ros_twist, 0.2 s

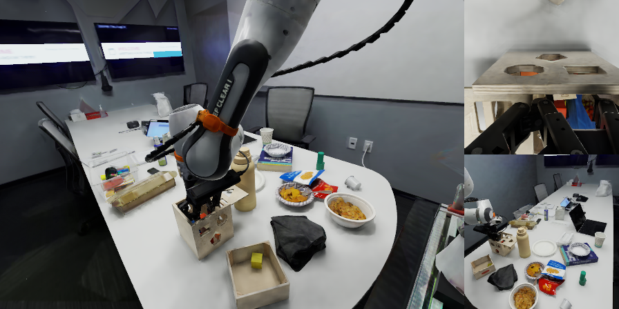R 537 261 113, -1 0 -100, 5 100 0, 37. Camera 108 469 542, 71 -56 -42, -65 -76 -9

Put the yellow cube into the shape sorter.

twist: {linear: {x: -0.026, y: -0.010, z: 0.170}, angular: {x: -0.02, y: 0.01, z: -0.15}}
gripper: {position: 0.047}
